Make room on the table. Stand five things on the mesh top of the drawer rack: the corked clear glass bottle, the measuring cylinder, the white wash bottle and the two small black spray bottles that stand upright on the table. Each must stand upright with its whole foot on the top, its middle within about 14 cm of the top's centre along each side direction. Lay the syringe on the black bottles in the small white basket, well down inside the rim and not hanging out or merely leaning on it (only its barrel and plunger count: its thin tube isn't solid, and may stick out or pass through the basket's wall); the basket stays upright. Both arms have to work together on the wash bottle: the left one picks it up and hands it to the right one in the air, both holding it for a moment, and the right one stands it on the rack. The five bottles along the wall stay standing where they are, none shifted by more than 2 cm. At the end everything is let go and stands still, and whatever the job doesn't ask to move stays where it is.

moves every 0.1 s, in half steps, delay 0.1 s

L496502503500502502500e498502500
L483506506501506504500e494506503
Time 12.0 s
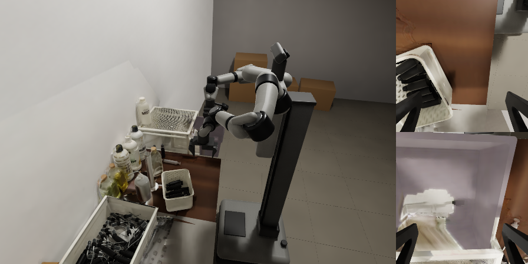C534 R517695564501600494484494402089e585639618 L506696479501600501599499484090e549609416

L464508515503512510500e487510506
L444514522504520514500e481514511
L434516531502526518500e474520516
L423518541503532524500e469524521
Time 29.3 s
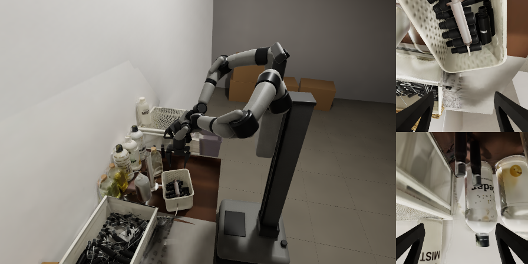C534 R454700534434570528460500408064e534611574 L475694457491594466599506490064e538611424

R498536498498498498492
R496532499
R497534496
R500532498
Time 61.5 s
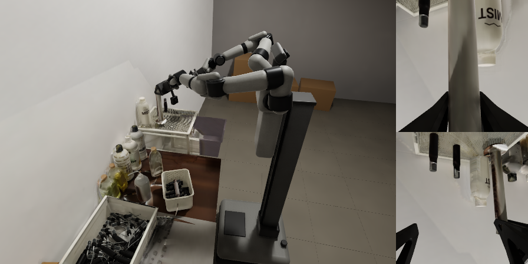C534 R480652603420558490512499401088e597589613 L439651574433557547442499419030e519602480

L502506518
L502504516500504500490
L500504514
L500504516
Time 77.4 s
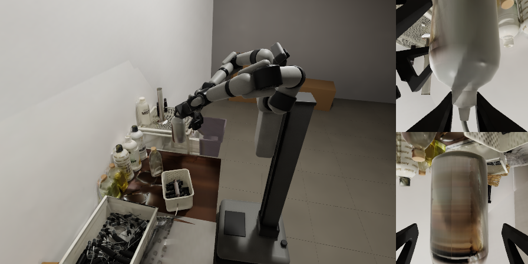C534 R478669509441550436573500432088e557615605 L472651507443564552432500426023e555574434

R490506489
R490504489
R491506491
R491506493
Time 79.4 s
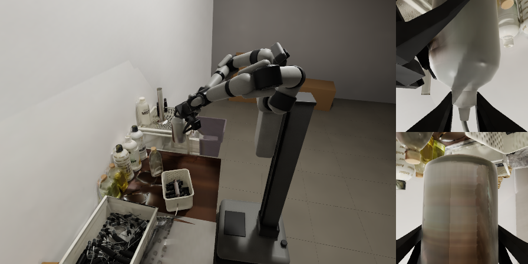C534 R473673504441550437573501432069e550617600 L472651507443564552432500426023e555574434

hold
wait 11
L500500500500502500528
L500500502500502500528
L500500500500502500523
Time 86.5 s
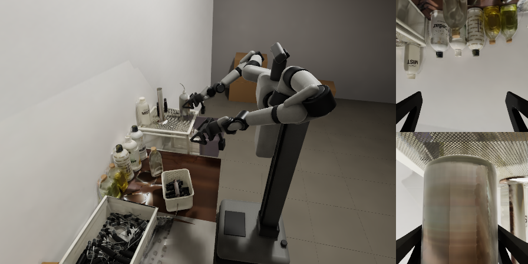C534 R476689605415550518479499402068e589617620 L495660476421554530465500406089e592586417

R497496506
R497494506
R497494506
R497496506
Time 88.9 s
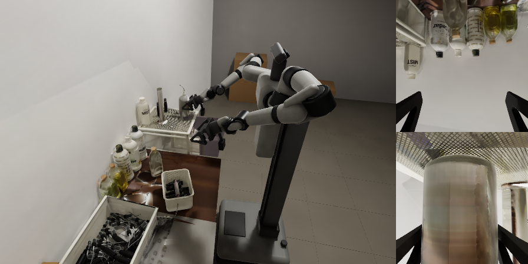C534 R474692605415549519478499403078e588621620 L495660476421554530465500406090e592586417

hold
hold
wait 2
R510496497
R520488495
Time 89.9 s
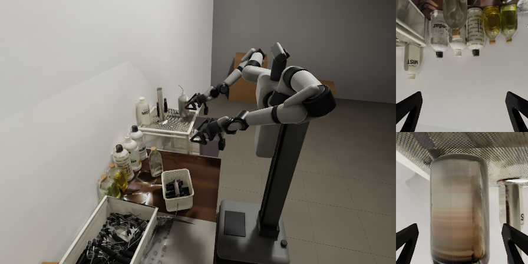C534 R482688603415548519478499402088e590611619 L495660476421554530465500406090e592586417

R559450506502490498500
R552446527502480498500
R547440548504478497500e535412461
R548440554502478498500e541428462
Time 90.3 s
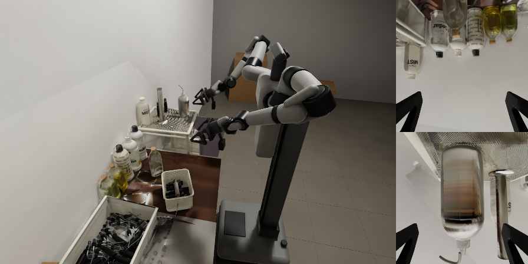C534 R494679604414550511487499401088e593592614 L495660476421554530465500406090e592586417

R538432557504476499500
R536432558504476499500
R537448551502478498500
R534462544499478496500
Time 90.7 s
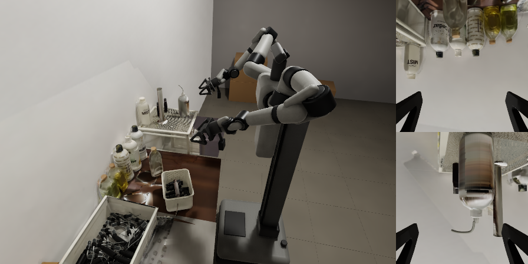C534 R502667615414551497504501400088e599580607 L495660476421554530465500406090e592586417

R524474529499482496500
R517480522500488498500
R507488507500494500500e514502500
R503494506e512504500
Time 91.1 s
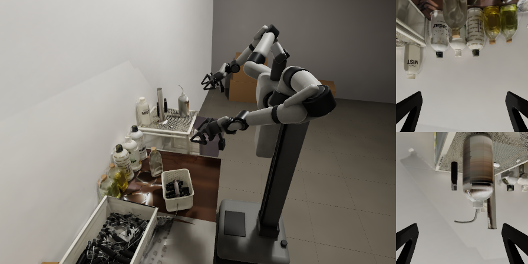C534 R506663620416553487515500401088e600577605 L495660476421554530465500406090e592586417

R499498496
hold
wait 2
L494504497498498500500e490498499
L476516487492496501500e466494501
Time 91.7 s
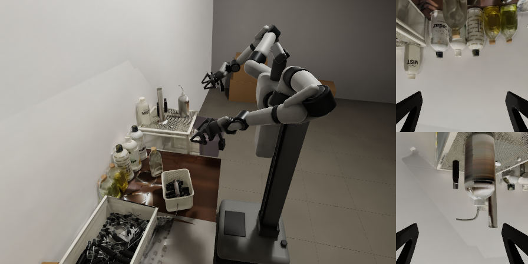C534 R507662621416552487515501401088e602578605 L495660476421554530465500406090e592586417

L453530478484494502500e432490501
L426544474478490505500e398494506
L412556488478490505500e370508512
L406572509483490506500e353528519
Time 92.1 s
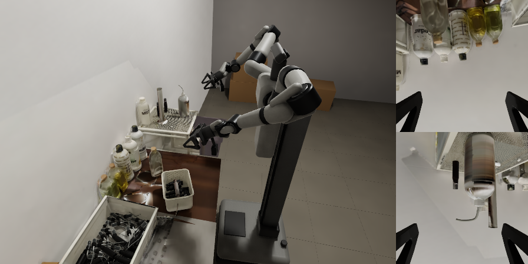C534 R507662621416553487515501401088e602578605 L484667471418555518472489405090e577586418

L402584534487488508500e345554530
L408596561495488509500e344580540
L418600590503486510500e354606553
L436606606511480507500e375624562
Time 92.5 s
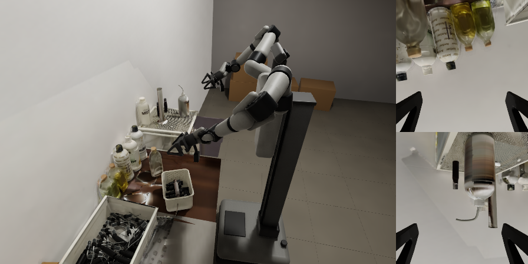C534 R507662621416553487515501401088e602578605 L463682477413549504485480403090e548597424

L458604617519476503500e399634571
L480598614522474499500e427632573
L496588604522472497500e451622569
L506572586520472495500e470602563
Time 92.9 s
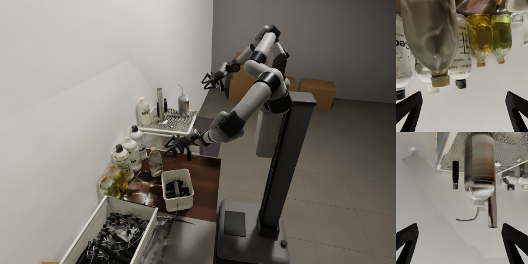C534 R507662621416553487515501401088e602578605 L454701497412546492504491400090e529621437

L511554565515478494500e485576551
L508530539512486496500e494544531
L500510514506494499500e498518512
L492498499
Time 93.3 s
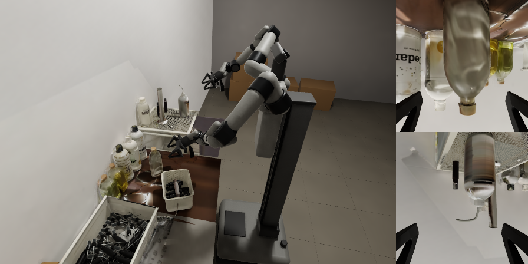C534 R507662621416553487515501401088e602578605 L457711508415551486516500401090e526635445

L490494497
L492496497
L492498497
L492496497
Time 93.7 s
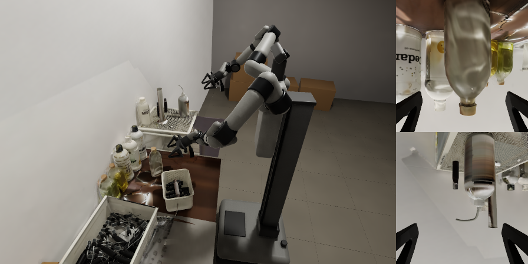C534 R507662621416553487515501401088e602578605 L457711508415551486517501401090e526636446

L494496501
L498498502
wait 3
L473512492
L447526485
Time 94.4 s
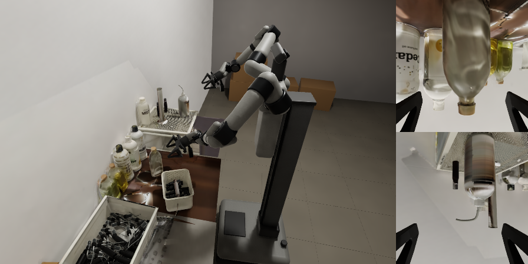C534 R507662621416553487515501401088e602578605 L455711507415550485518501402090e526636446

L441530482
L453540493499504496500
L451540499
L460532500
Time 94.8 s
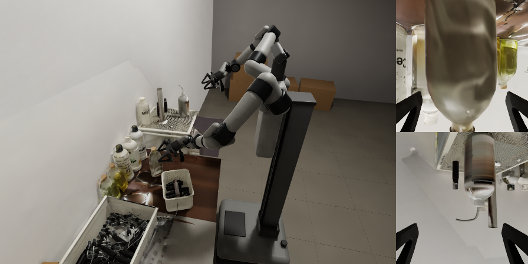C534 R507662621416553487515501401088e602578605 L442715503414549484518500402090e525639449

L476526503
L493518509500504498460
L501508508500502498460
L505506503500502498460
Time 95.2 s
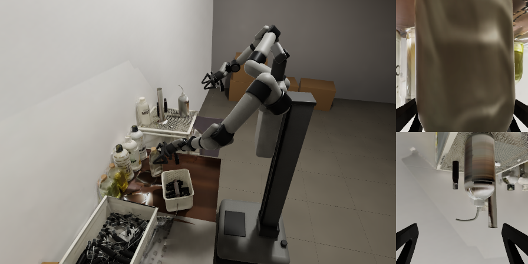C534 R507662621416553487515501401088e602578605 L437719502414549485518500402076e524642453

L505506503500502498460
L505506503500502500460
L505490505
L505476505
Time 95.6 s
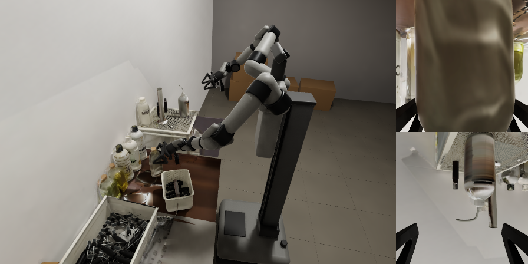C534 R507662621416553487515501401088e602578605 L437719503414549485517500402076e524642452

L508448511
L504422512
L505394522501508504490
L513382533501518504490
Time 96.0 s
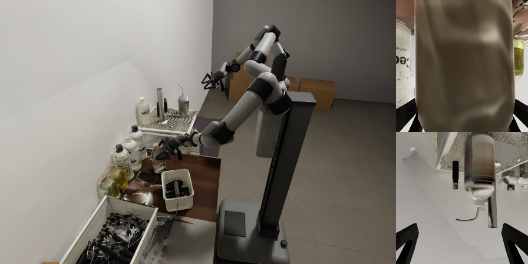C534 R507662621416553487515501401088e602578605 L441711506416552488515500401076e524636449

L524386543499524504490
L529394548499522506490
L536404558501522504490
L541410565501522504490
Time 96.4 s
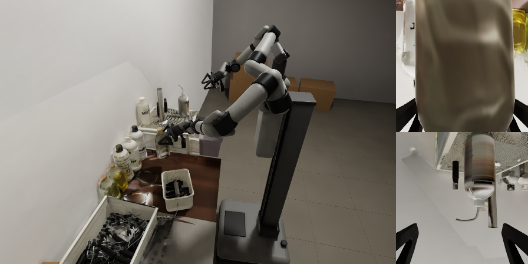C534 R507662621416553487515501401088e602578605 L447692515415552501498500400076e524622444

L544416573501524504490
L545422575501522504490
L540436567501520504490
L535450560501516504490
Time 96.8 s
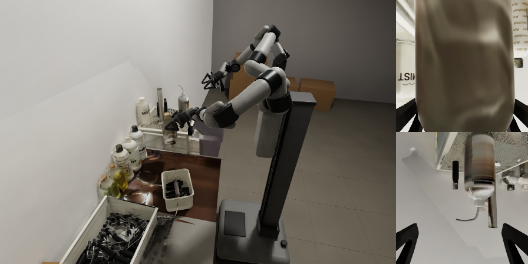C534 R507662621416553487515501401088e602578605 L457678529416552515482500402076e524614444

L535458560500516502490
L522468541500510502490
L521468546501510504490
L524466555501512504490
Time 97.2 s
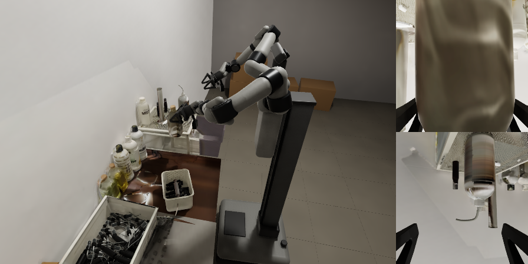C534 R507662621416553487515501401088e602578605 L463674539418552523473499404076e524611446

L534458570503516504490
L523464551505510503490
L517468550505510503490
L520474558503512504490
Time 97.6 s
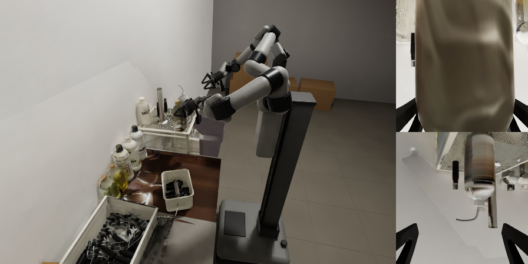C534 R507662621416553487515501401088e602578605 L469670548420552530465500406076e522610450

L527472575503516504490
L518472554503510504490
L509482551503510504490
L509494561503512504490
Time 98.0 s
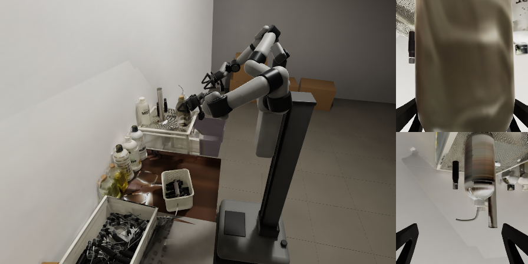C534 R507662621416553487515501401088e602578605 L474668559423552536457499410076e520611456

L515496577503516504490
L517486560504514501490
L500496546505512503490
L485510538505510503490
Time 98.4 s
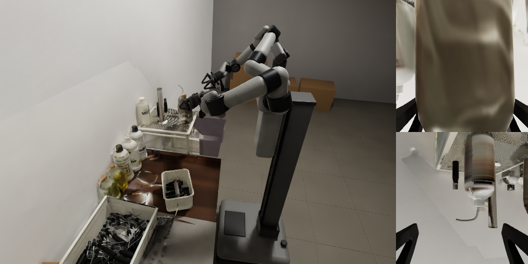C534 R507662621416553487515501401088e602578605 L476670569426552543449499414076e518614463

L487516538502510502490
L499510538502510502490
L499498536505508503490
L497492523505504503490
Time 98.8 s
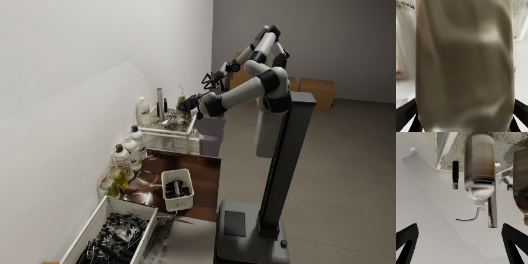C534 R507662621416553487515501401088e602578605 L474675575429552547444499417076e518617467

L492494515503504504490
L490496514503506504490
L490496514502506502490
L494494513504506501490
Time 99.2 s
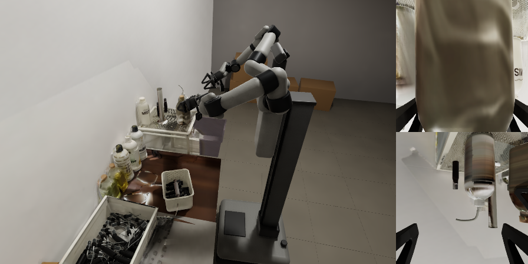C534 R507662621416553487515501401088e602578605 L473677577430552549442499419076e517618469

L494490515505506503490
L492490515505504503490
L492492513
L494490513505504503490
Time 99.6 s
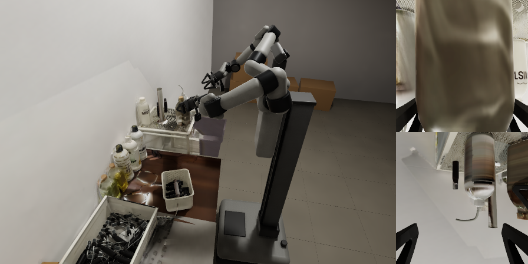C534 R507662621416553487515501401088e602578605 L472679577432552551440499420076e517619469

L495486511
L497486508
L497484508
L497484508
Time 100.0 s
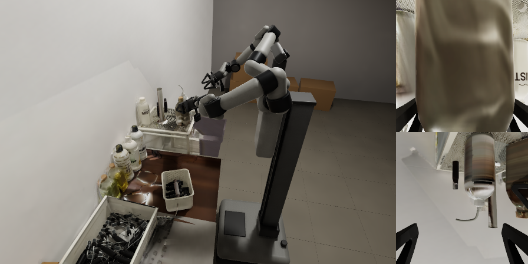C534 R507662621416553487515501401088e602578605 L472680578432552552439499421076e517620469

L497484508
L497486508
L499490506
L498492502
L498496500
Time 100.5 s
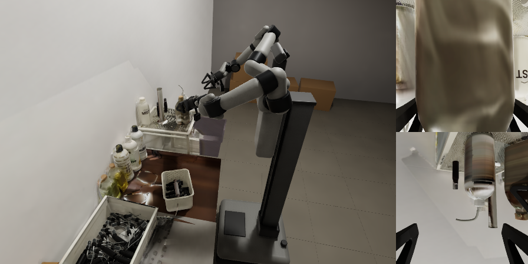C534 R507662621416553487515501401088e602578605 L472678579432551553438499421076e517620470

hold
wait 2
L500504500
L500508498
L502512498
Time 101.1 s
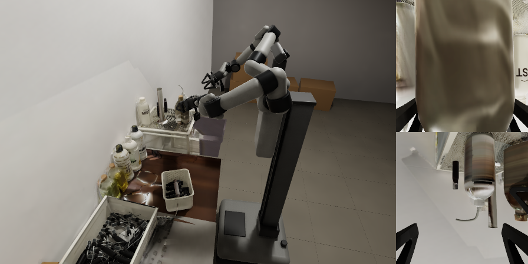C534 R507662621416553487515501401088e602578605 L471678579431550553439500421076e517620470

L502516500
L504520499
L506520499
L508522499
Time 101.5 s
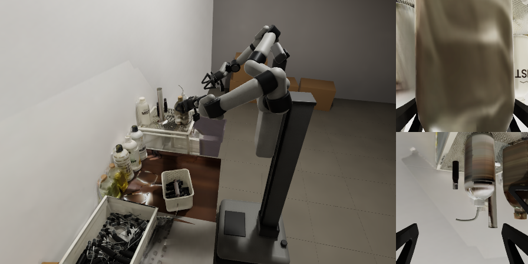C534 R507662621416553487515501401088e602578605 L471679579431549553439500421076e517621470

L508520499
L508518499
L508514501
L508514501
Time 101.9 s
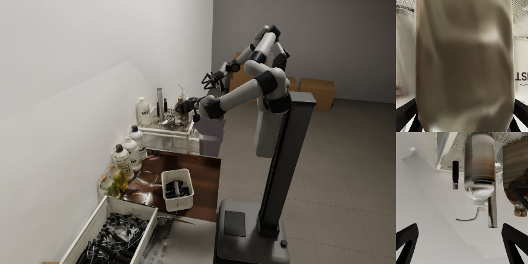C534 R507662621416553487515501401088e602578605 L471680579431549553439500421076e517621470

L508514499
L508514499
L508514499
L500500500500500500490
L500500500
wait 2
L502504500500500500515
L502504500500500500515
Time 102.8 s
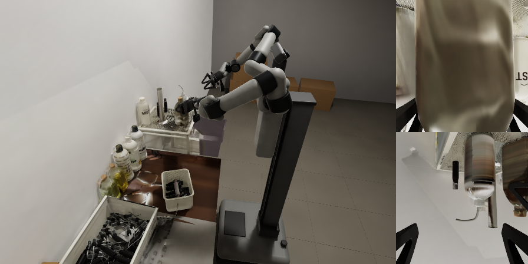C534 R507662621416553487515501401088e602578605 L471680579431549553439500421076e517622470

L500502500500500500514
L499504496
L499504496
L499506496
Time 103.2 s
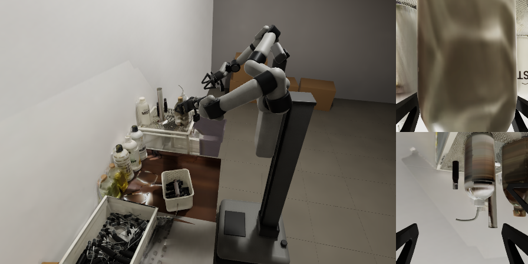C534 R507662621416553487515501401088e602578605 L471680580431548554439500421089e517621470

L500504498
L509496491
L516490486
L525480478
L528474472
L537464462
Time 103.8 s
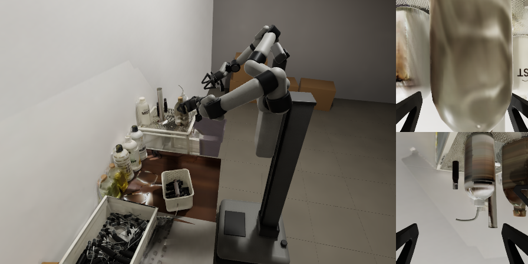C534 R507662621416553487515501401088e602578605 L475677578432548555437501422089e518619467

L544460455
L544454453
L540452454498496500500
L540448456
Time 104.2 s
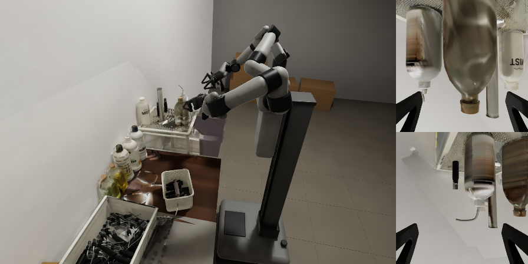C534 R507662621416553487515501401088e602578605 L485669570432549555437501422089e520612458

L544444455498498500500
L541450460
L529458464
L520472473
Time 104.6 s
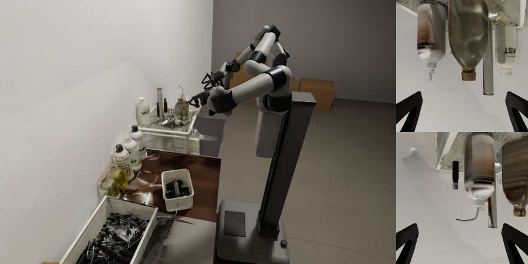C534 R507662621416553487515501401088e602578605 L495659563433549555437500423089e524603450

L515482480
L506492487
L501498492
L499502494
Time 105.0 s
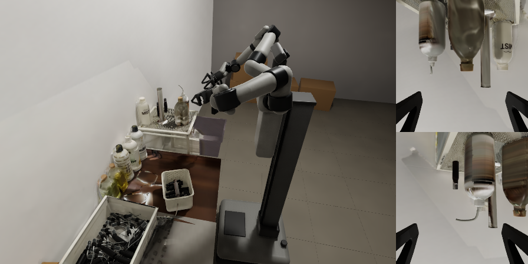C534 R507662621416553487515501401088e602578605 L497655560432549555437500422089e526600447

L501502496
L501502496
hold
hold
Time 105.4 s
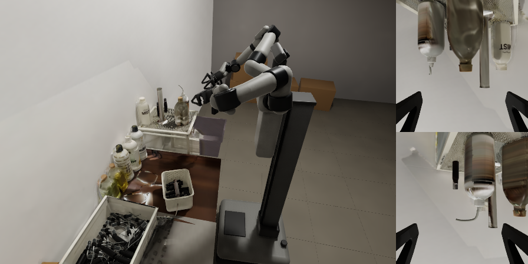C534 R507662621416553487515501401088e602578605 L497655560432549554438500422089e526600447

hold
hold
hold
hold
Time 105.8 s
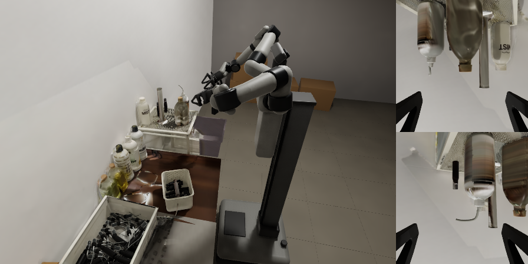C534 R507662621416553487515501401088e602578605 L497655560432549554438500422089e526600447

hold
hold
hold
hold
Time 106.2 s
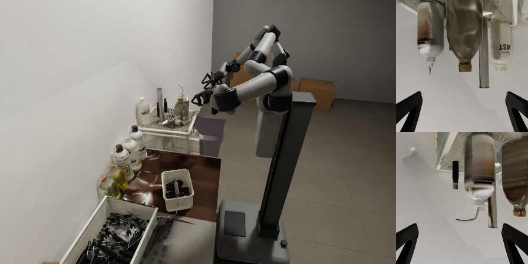C534 R507662621416553487515501401088e602578605 L497655560432549554438500422089e526600447

hold
hold
hold
hold
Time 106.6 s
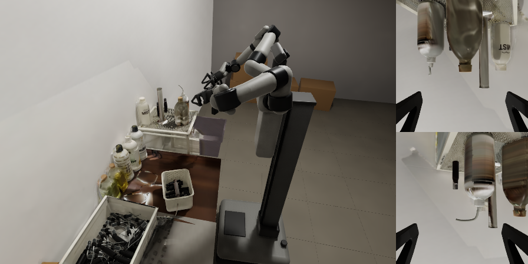C534 R507662621416553487515501401088e602578605 L497655560432549554438500422089e526600447

done
